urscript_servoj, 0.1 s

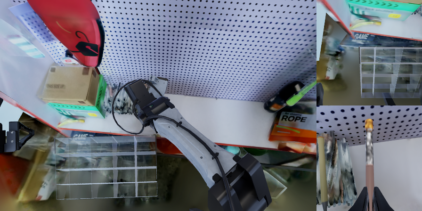R joints 34 108 87 -38 32 41, 436 -45 155, 67 -18 -72, -28 -96 -1, 8. L joints 34 84 103 -87 15 31, 266 358 297, 45 -1 -89, 0 -100 1, 98. Camera 108 -30 706, 48 -2 -88, -5 -100 0
servoj([0.5864, 1.8774, 1.5239, -0.6587, 0.5510, 0.7099]) # right
rq_move(235) # right
servoj([0.6005, 1.4628, 1.8040, -1.5249, 0.2665, 0.5424]) # left
rq_move(0) # left

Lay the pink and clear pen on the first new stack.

servoj([0.6743, 2.0733, 1.8020, -0.7660, 0.5584, 0.7158]) # right
rq_move(255) # right
